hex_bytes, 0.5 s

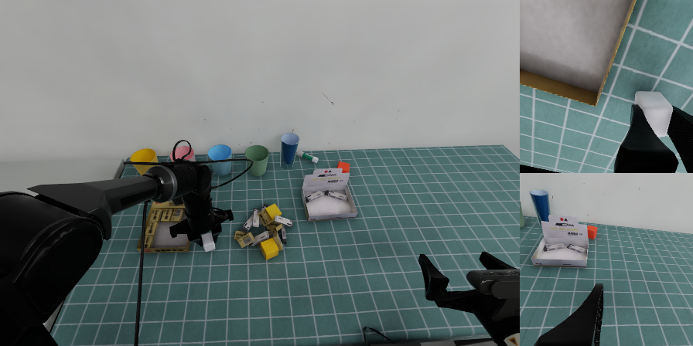R 363 426 164, 7 35 93, 99 -15 -2, 100. L -130 561 272, 2 100 -9, 94 1 34, 27. Camera 603, 1 75 66, 100 -1 0

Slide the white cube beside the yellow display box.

8008008008008008000008047F28A4800800800D6C
